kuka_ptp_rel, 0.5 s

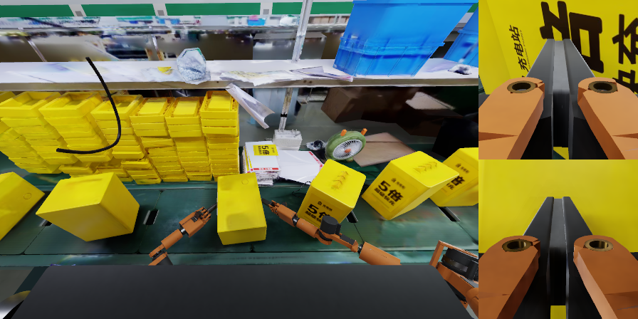R joints 129 -58 -160 -80 -18 4 146, 519 -128 140, 70 64 -31, -8 -36 -93, 0. L joints -79 -82 121 -72 27 -26 -23, 499 137 123, 73 -67 -14, -68 -73 -1, 0. Torso joints 86. Base. Camera 54 0 921, 71 1 -70, 0 -100 -1

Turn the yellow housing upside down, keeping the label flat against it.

R: PTP_REL {A1 1.64, A2 -0.22, A3 -0.89, A4 -2.81, A5 10.71, A6 2.83, A7 -9.45}
L: PTP_REL {A1 0.20, A2 1.50, A3 -0.47, A4 0.11, A5 -0.45, A6 -1.48, A7 -0.50}
SET_base({forward 0.0, left 0.0, turn_left -0.16})
